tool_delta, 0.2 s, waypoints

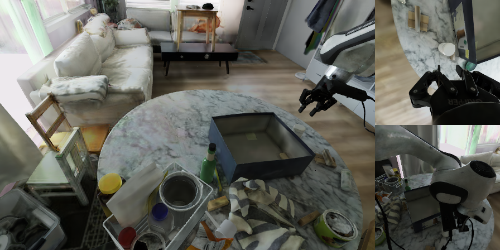R 553 443 675, -20 98 2, -97 -21 13, 53. Camera 585, 3 63 78, 100 -5 0

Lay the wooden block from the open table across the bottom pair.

R543474502505499506499
